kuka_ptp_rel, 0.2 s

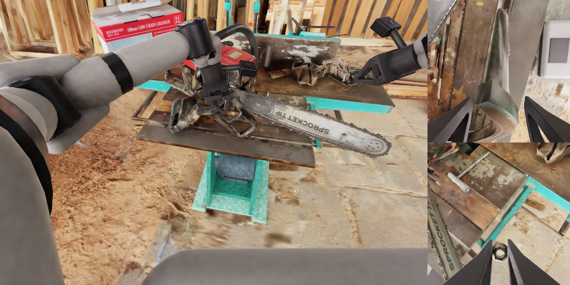R joints -27 71 -3 -113 64 59 -18, 581 -326 211, 62 28 -74, 42 -91 1, 15. L joints -59 28 -49 -94 -7 47 -77, 573 37 137, 4 -28 -96, -100 -1 -4, 53. Torso joints 699. Base. Camera 65 59 496, 70 1 -71, 0 -100 -1

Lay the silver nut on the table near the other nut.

R: GRIP(9.3)
L: PTP_REL {A1 -3.55, A2 3.63, A3 2.50, A4 -3.20, A5 2.81, A6 0.34, A7 -2.70}
L: GRIP(54.0)
